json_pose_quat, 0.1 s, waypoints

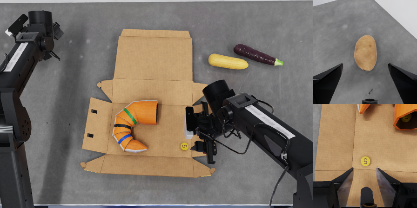R 277 -105 53, -2 42 -91, 100 2 -2, 40. L 599 396 70, 54 45 -71, 76 -62 19, 85. Camera -15 -15 848, 46 2 -89, 2 -100 -1
{"right": {"position": [0.277, -0.105, 0.053], "rotation": [0.159, -0.684, -0.697, -0.145], "gripper": 0.040}, "left": {"position": [0.599, 0.396, 0.070], "rotation": [0.081, -0.818, -0.429, -0.374], "gripper": 0.085}}

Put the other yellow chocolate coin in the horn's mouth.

{"right": {"position": [0.279, -0.094, 0.033], "rotation": [0.158, -0.686, -0.696, -0.141]}, "left": {"position": [0.599, 0.395, 0.070], "rotation": [0.082, -0.818, -0.429, -0.374], "gripper": 0.086}}
